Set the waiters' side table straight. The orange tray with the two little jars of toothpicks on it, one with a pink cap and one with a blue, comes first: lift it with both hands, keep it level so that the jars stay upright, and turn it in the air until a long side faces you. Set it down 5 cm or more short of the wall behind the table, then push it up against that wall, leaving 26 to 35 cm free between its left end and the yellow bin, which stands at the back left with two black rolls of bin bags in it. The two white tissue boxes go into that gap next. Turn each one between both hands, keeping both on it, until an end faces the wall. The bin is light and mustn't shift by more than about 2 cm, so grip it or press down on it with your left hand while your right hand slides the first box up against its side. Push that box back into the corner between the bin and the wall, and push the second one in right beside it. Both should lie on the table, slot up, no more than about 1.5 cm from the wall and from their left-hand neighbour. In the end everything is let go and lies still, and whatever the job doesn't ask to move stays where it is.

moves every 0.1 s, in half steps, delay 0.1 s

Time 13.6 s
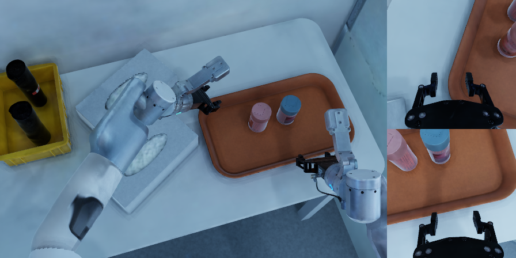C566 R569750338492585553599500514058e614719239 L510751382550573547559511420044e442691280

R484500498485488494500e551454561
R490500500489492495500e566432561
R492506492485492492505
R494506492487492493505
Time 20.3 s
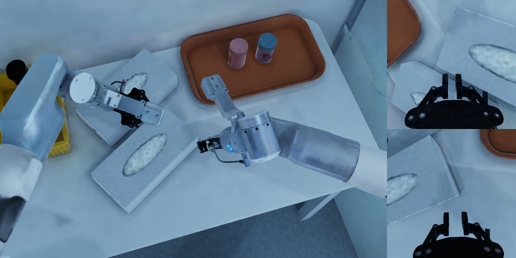C566 R503746345464588530587520545020e603690301 L470738362548586517464536414011e418670274

R446496450503494507492 L459522482506522510500
R448498451501492506494 L463520483504520509500
R455500457501492506494 L466520486504518509495
R460498462503494507495 L470518487504518509495
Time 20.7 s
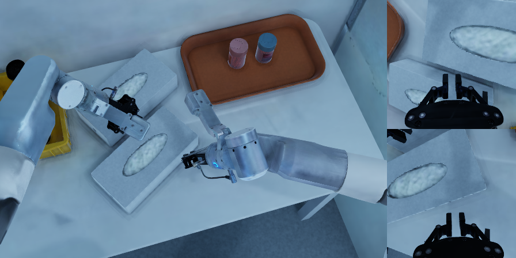C566 R494746337458586530584524549009e600693301 L463741358544589513449537422008e416669273

R464498463501494506500 L472516487503514507500
R470500470499496504500 L478514491503510505500e498486500
R476500478499498504500 L483512492501508504500e500484500
R480500481501498502496e492492508 L483508492501508506496
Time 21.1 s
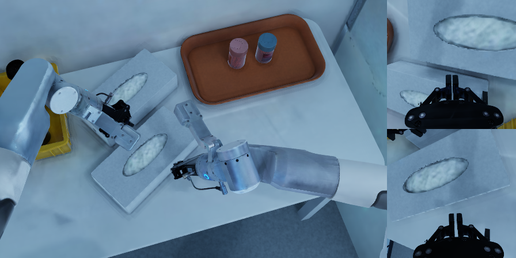C566 R488745331455584529582527551004e598694302 L458744356542590511442536427002e416668273

R483500484e494488509 L489506495501508504500
R484496488501496502500 L491506496501506502500
R486494491 L491506496501504502500
R488496489 L491506494501506502500
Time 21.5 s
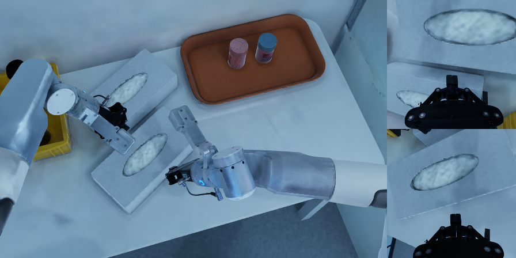C566 R486745329453583529581527552000e596694302 L456745355540591511438536430000e415667273

R487498487501498502500 L491506494501506502500
R488500489 L495504497
R494502492e497490505 L498504500e503490503
R497500497e499490506 Le505490503
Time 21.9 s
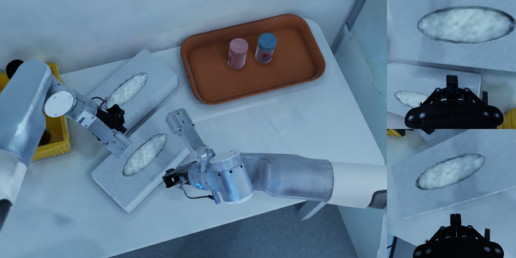C566 R484746327452583529580528552000e596694303 L456745355540591510436536432000e415667272

R500496502
hold
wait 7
R500516500 L500512500
R500530500 L500526500
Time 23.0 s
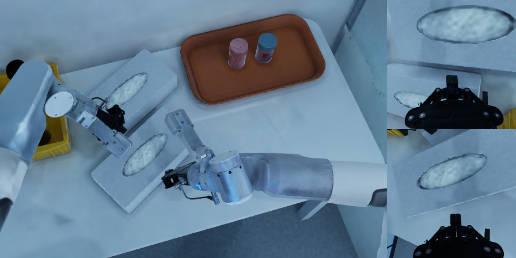C566 R484745328452582530580528553000e596694303 L455746355540591511436536432000e416667273

R503556497 L499550496
R501572496 L501564496
R493560503 L504558493
R481536510 L506542491
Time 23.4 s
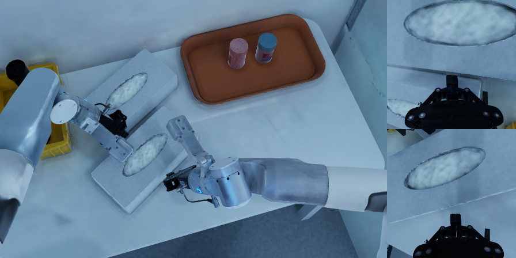C566 R484757328452583529580528553000e595696302 L456756355540591511436536432000e417670274

R478512513 L506522491
R482504508 L509508490
R484500507 L509502488
R485498511 L513502487
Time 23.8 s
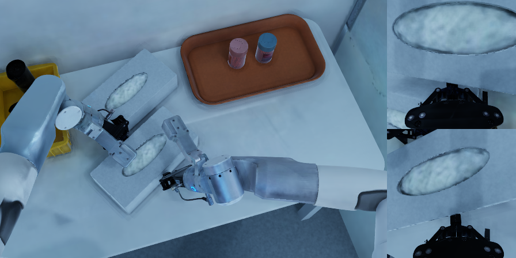C566 R481759330453583528580527553000e593697302 L455758354539592512436535431000e416672273

R510496511500498502500 L530502478
R535492508501494502500 L547502468499506494500
R558492514504494501500 L561502461498506491500
R569492520504496501500e566486472 L565502458498506491500
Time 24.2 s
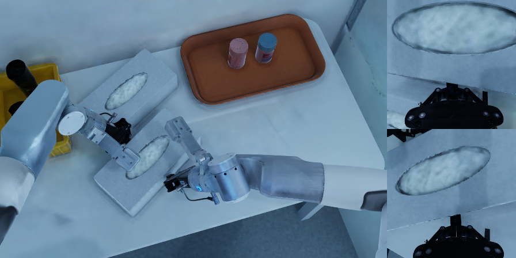C566 R487759329451584525577528557000e598696300 L459758351539591513437537431000e414671271

R569492522501496502500e565486470 L569500459500506490500
R568492524501496502500 L573500462500506490500
R569492529503496503500 L578500465498506491500
R563490527503496503500 L577498469498506491500
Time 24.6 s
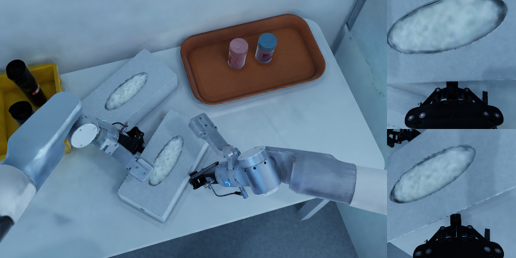C566 R502760332450584523574528561000e610691295 L469759346542590513439539431000e412671269

R563490529501496502500 L583498472500506490500
R561490529501494502500 L586498475500506490500e507518504
R556490532501496502500 L582498476500506492500
R556490532501496502500 L586496477498506489500
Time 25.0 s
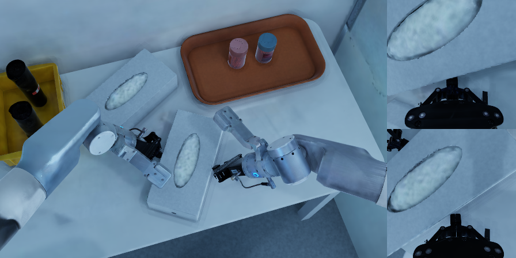C566 R515760336449584520572528564000e619686290 L480759344545588514440542432000e413672270

R558490534503494503500e529486474 L591496480498506489500
R550490532e524490477 L586496483500504490500
R547492527499496504500 L586494485500504492500
R549494526499492504500 L591494489500504492500
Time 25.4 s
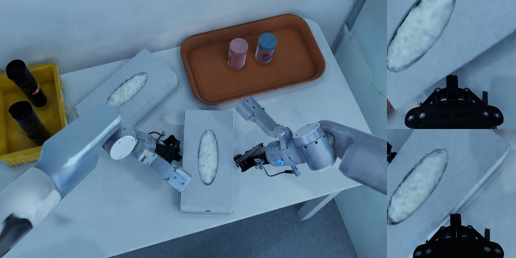C566 R526759342449584520569526567000e624683285 L490759342548587514441544432000e416674272

R545494527 L587492490500506490500
R543492527499496504500 L586492491500506490500
R543492527499492506500 L589492498500502492500
R537492525499494504500 L585490497502502492500
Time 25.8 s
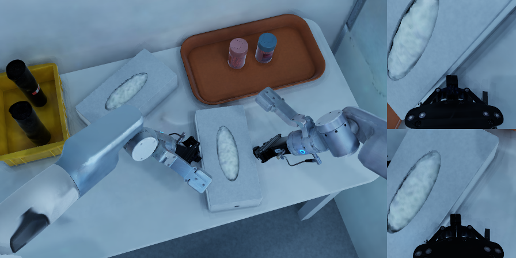C566 R540759349448584517566526570000e627679283 L505760342550585514441545433000e422676276

R526494520499496504500 L572490498502504492500
R521494515499494506500 L566490501502502492500e528520511
R524488512499496506500 L534486496502502492500e506514499
R527484508 L501484488499502494500
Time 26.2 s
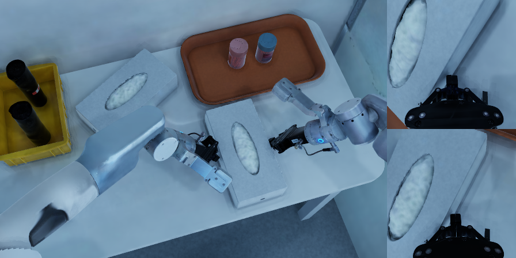C566 R548758353447584516565527571000e628677282 L515759342553584514442548434000e425677278

R509444512504496501500 L483454494
R499410520507496497500 L482428498
R465426537517490498500 L471432508502492499500
R447468549524486495500 L454454512502486499500
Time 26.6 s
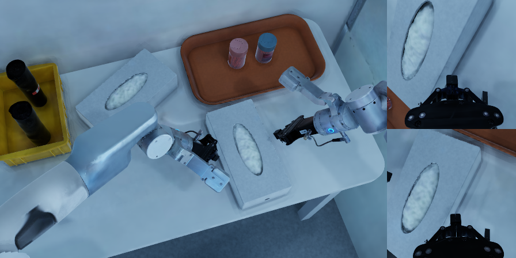C566 R548746357448583519562522575000e628675283 L511749341554583514444549433000e421675276

R444494538520484494500 L449472508500486500500
R443496540522484495500e467526533 L446482512500486500500
R440498545524484495500e465526535 L437492514502482500500
R440500535517486498500 L438498512502482500500
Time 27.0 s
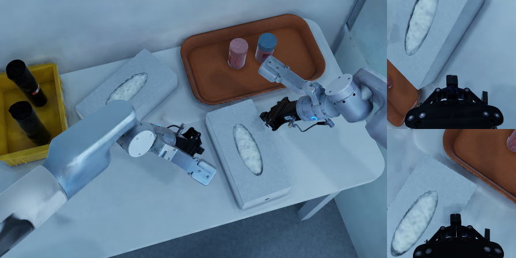C566 R538745366450582527554505584000e623677289 L499746343552583521452549427000e414672271

R444502536517486496500 L438498510500482500500
R440498545522484493500 L434498511500482500500
R442500538520486494500 L438498512500482500500e470510470
R442500538519486496500 L438500510500482500500e472510471
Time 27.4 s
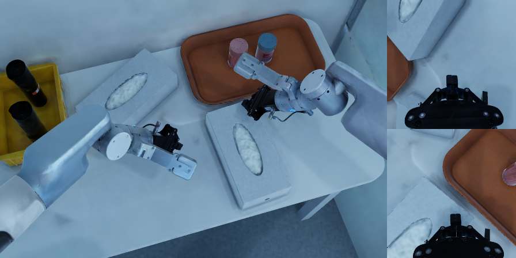C566 R527745375450580534546491589000e615680296 L486745346549583527461549422000e407672265

R442502544522484495500 L436500510498482500500
R444500538520486494500 L438500510500482500500
R444500538520486494500 L438498510500482500500
R440500544522484493500 L436498512500480500500
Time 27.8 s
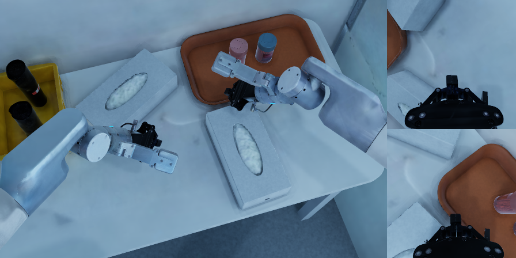C566 R517745384450576541536475590000e607681301 L474746347545583532470548418000e403672260

R446500539520486494500 L440498513500482500500
R444500538520484494500 L440496511500482500500
R442500544522484493500 L433496513500480500500
R444500536520486494500 L436496512500482498500
